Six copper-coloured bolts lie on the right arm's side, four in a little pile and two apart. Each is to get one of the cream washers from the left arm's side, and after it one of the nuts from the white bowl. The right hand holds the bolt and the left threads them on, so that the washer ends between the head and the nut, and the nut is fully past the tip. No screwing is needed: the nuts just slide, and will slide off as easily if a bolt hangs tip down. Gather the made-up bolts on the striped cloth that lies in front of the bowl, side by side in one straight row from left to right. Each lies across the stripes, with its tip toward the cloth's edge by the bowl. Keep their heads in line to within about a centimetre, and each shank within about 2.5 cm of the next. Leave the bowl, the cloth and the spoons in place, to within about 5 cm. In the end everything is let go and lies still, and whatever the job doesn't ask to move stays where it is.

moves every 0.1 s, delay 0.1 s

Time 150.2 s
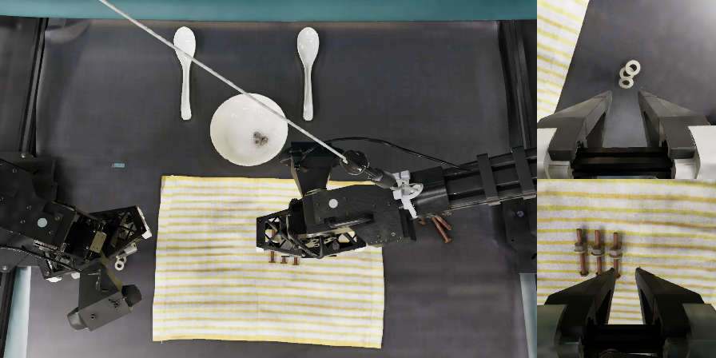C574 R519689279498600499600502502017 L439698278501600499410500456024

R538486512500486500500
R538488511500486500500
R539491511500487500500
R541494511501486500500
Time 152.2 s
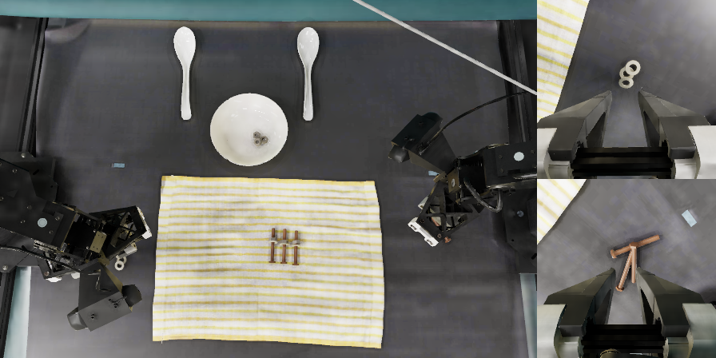C574 R570690292499600500570500571017 L439698278500600499410500456024

R509510503500495498500
R509511503500495498500
R508510502500497498500
R507508502500477498500
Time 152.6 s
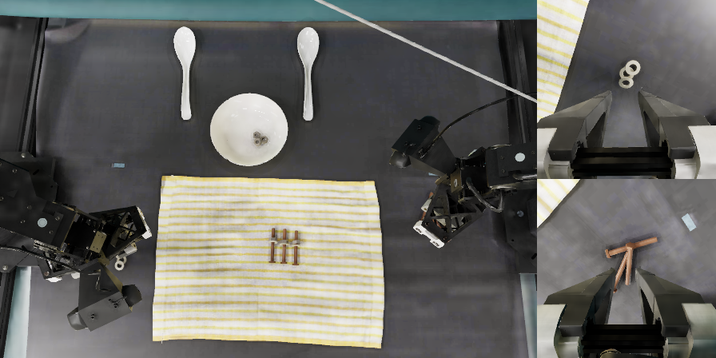C574 R571692293499600500565500576017 L439698278500600499410500456024

R506507501500456498500
R506506501500446498500
R506505501501444498500
R505505501501444498500
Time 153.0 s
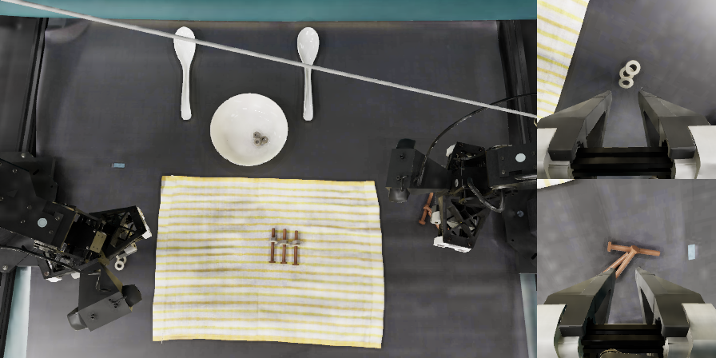C574 R572693293499600501514500599017 L439698278500600499410500456024

R505505500500443498500
R505505499500442498500
R505505499500443498500
R505505499500444498500
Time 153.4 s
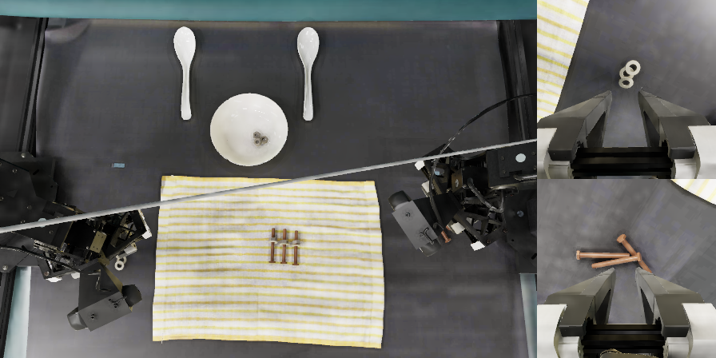C574 R572693294499600501442498581017 L439698278500600499410500456024

R505505499500444498500
R505504499500443498500
R505504499500443498500
R506505499500443498500
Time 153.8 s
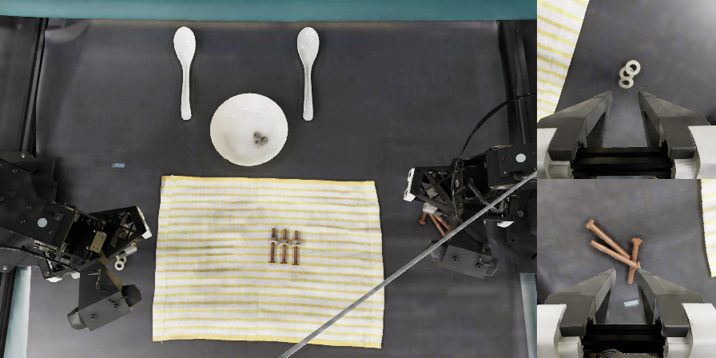C574 R571693294498600501400498509017 L439698278500600499410500456024

R506504499500443498500
R506504499500444498500
R506504499500444498500
R506505499500466497500
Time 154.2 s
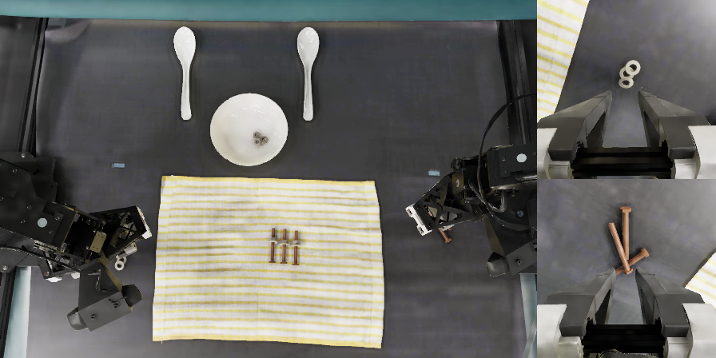C574 R571693294498600501416498446017 L439698278500600499410500456024

R507505499500487497500
R507505500500498497500
R506505500
R506505499
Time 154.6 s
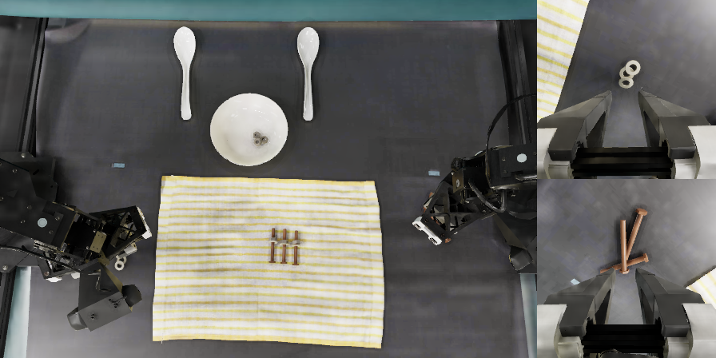C574 R571693294498600501429499430017 L439698278500600499410500456024

R506505499
R506504499
R504503500
R502502500
hold
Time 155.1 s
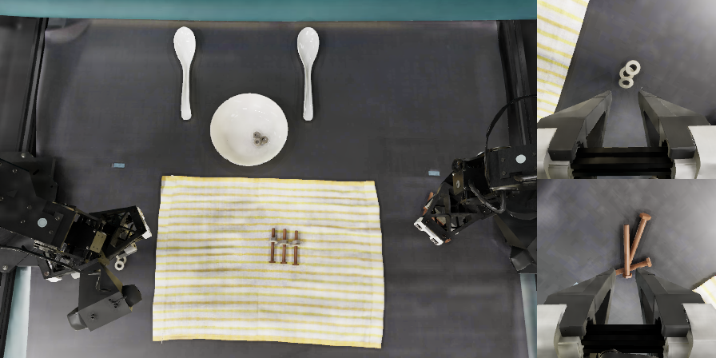C574 R572694293499600501429500430017 L439698278500600499410500456024

hold
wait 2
R501507498500498500494 L500502499
R502512496500497499494 L498505499
R501511496500497499500 L498506499
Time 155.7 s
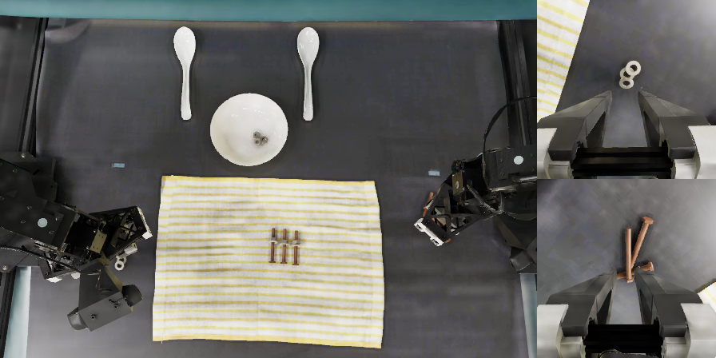C574 R573695293501600501429501429014 L440698278501600499410500456024

R500511497 L498507500
R499510498 L498508500
R499508498 L498507500
R499507499 L498507500
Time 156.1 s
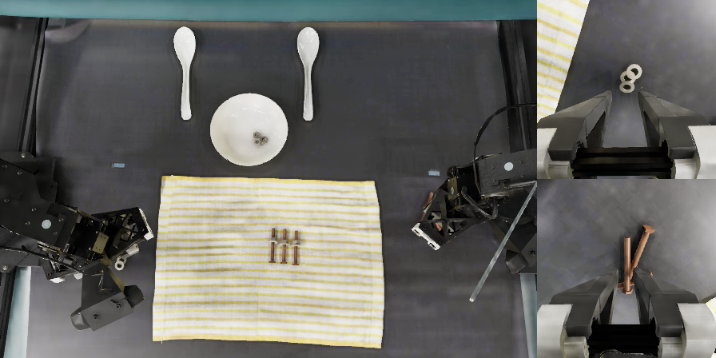C574 R573699293501600501430501428012 L440700278501600499410501456024

R500507498 L497509499
R499506499 L497508500
R498504500500500501500 L497507500
R498503501500500502500 L497507500
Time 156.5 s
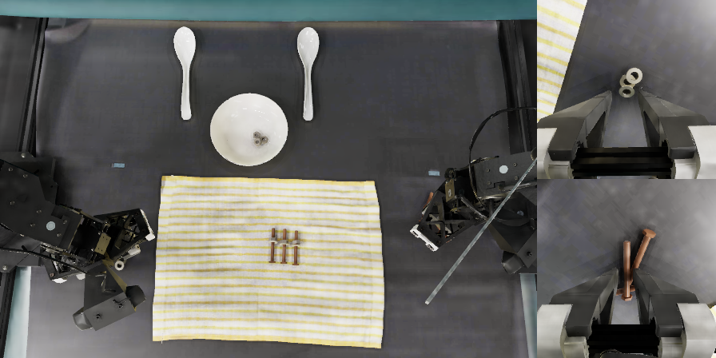C574 R573701293501600501430501428012 L440702278501600499410501456024

R498501501 L498506500
L498503499
L498502499
L497502500
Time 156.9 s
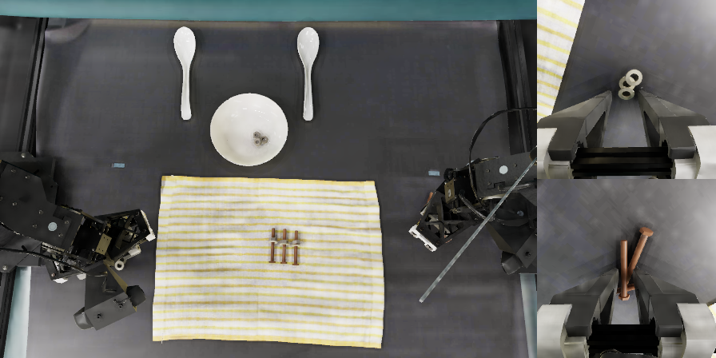C574 R572702292499600500431500428012 L440703278501600499410501456024

L498502500
L498502500
L497502500
L498502500
L498502499
L498502499
L498502499
L497502500
L498502500
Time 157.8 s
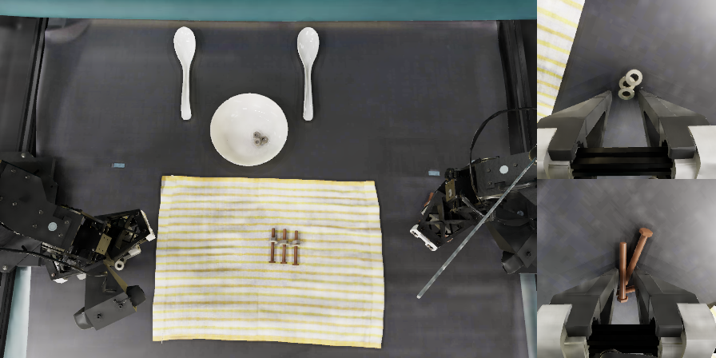C574 R573702293500600500431500428012 L440703278501600499410501456024

L498502500
R496498500 L498502500
R494497501500500501500 L498502500
R490496501500501503500 L498502500
R490496501 L498502499
R495498500500500501500 L498502499
R499499500 L498502500
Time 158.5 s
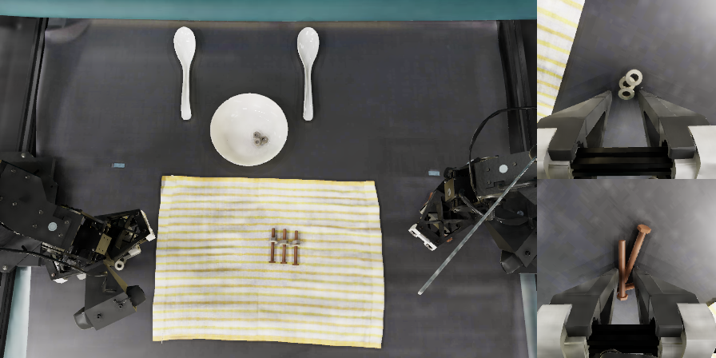C574 R572702293499600500431500428012 L440703278501600499410501456024

L498502500
L498502500
L498502500
L498502499
L497503500
L498502499
L498502500
L498502500
L498502499
L497503500
L498502500
L498502500
L498502499
L498502499
R500500499500500499488 L498502500501500501475
R499500500500500500488 L498502499501500500475
L498502500501500500486
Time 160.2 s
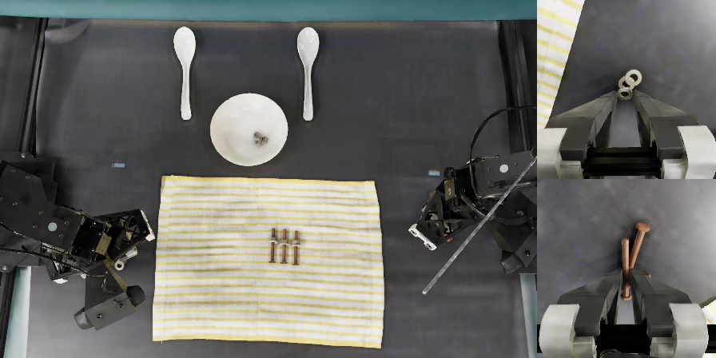C574 R572701293499600501431499428004 L439703278501600500410501456014

L499501500500501500486
L499502500500501500486
L498502500
L498502500
L498502500
L498502500
L498502500
L498502500
L498502500
L498502500
L498502500
L499502499
L498502500
L498502500
L499502499
L499502500
R496494500500500501497 L503495498499500499490
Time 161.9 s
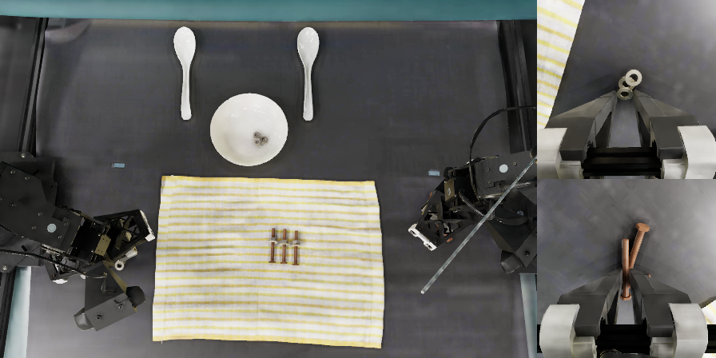C574 R572701293499600500431499428004 L439703278501600500410501456014

R494489500500500502497 L507487497499500498490
R494479500 L508481499
R495472500 L509477500499499497490
R498469500 L509476502499496498490
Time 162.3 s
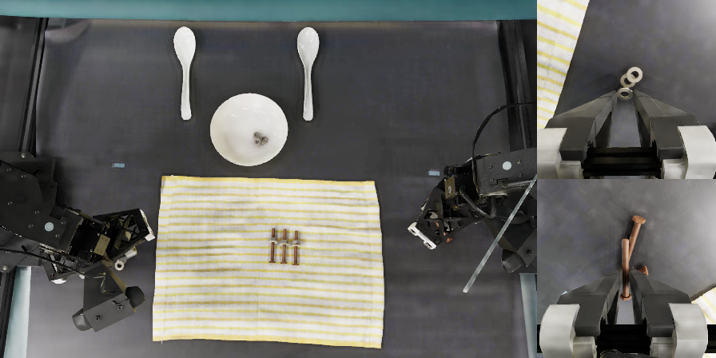C574 R570698293498600500431499428004 L440700278501600500410501456014

R499469500 L509476502499494499490
R499478500499520502497 L510478502500492500490
R498488500499540501497 L509479501500491500490
R499495500499550501497 L510480502500491500490
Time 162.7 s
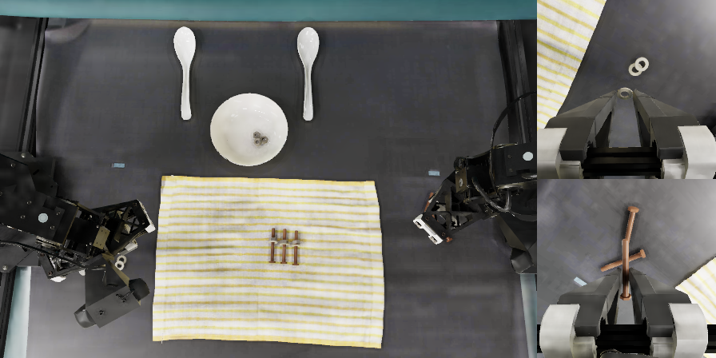C574 R571690293498600500420499440004 L442694279500600500413500450014

R498496500499552501497 L512480502500491500490
R498497500499551501497 L514481503500490500490
R497497500499551501497 L515481503500490500490
R497497500499552502497 L516482504500490500490
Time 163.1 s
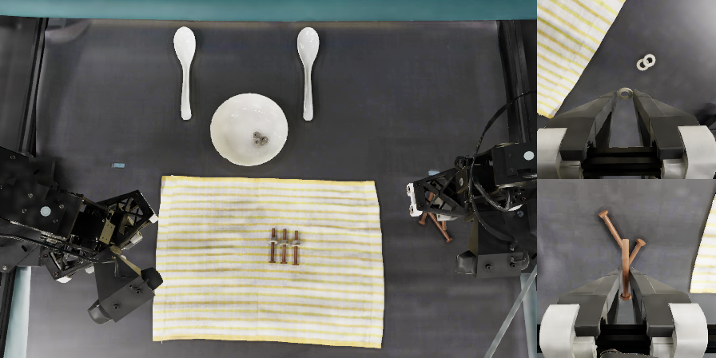C574 R571689293498600501400498503004 L445688279499600500420499441014

R497498500499552501497 L516483504500490500490
R497498499499552501497 L517484504500490500490
R497497499499552501497 L517484503500490500490
R496491499499534506497 L518483504500490500490
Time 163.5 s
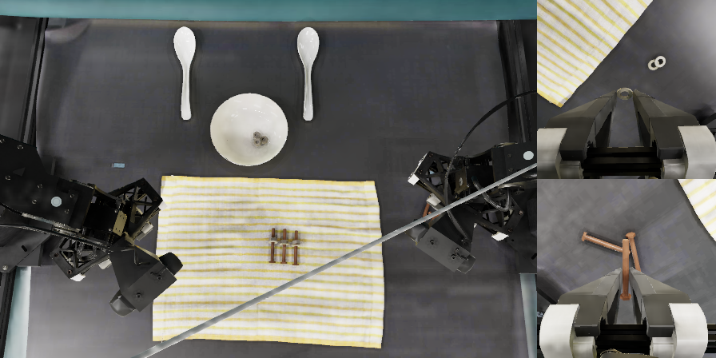C574 R571689293499600501425498566004 L449684281497600501427498431014

R496486499499516511497 L518484504500490500490
R488478499499508517497 L519484505500490500490
R482475499499508519497 L519483504500490500490
R474477500499508520497 L519484505500490500490
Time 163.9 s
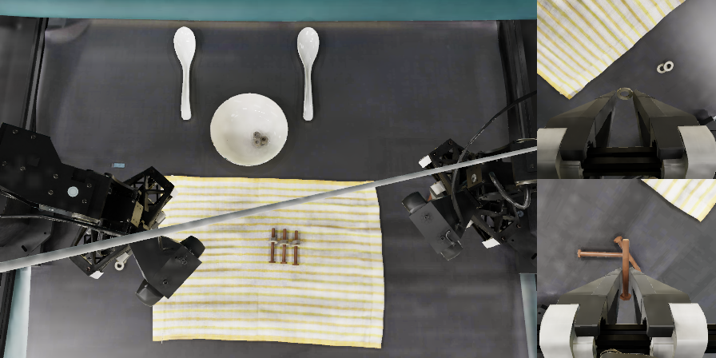C574 R569684293486599501444491582004 L454679282496600501436498423014

R470480500498507520497 L520484505500490499490
R464483500498507522497 L520484505500490499490
R461484500497508523497 L520484505500490499490
R460487500497508523497 L520485505500490499490
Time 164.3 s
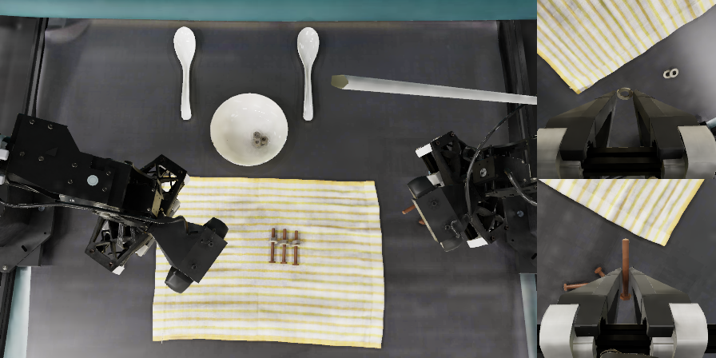C574 R558678293464593502455481587004 L460675284494600501445497416014

R460490500496508522497 L520485505500490499490
R461494499496507521497 L521485505500490500490
R461495499495506521497 L521486505500491500490
R462497498495506521497 L521486506500491499490
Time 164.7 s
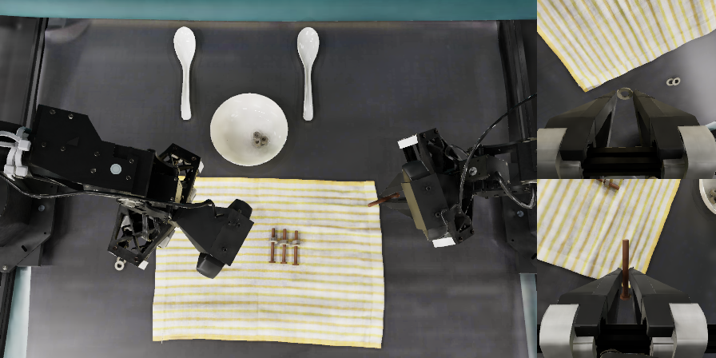C574 R544675294441581502469475592004 L466672286493600501456497410014

R462498499494506521497 L521485505500491499490
R462498498494505522497 L522485506501490499490
R462498498494505522497 L521486506501490499490
R462498496494503522497 L521486506500491498490
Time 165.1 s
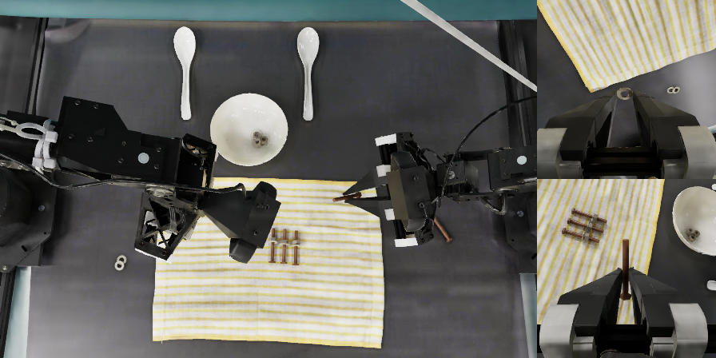C574 R530675295423564504484475596004 L472669287491600500466497406014

R462498496493503522497 L521487507500491499490
R461498496493502522497 L522487507501491499490
R460496496493502523497 L522487507501491499490
R459495496492502524497 L522488506501492498490
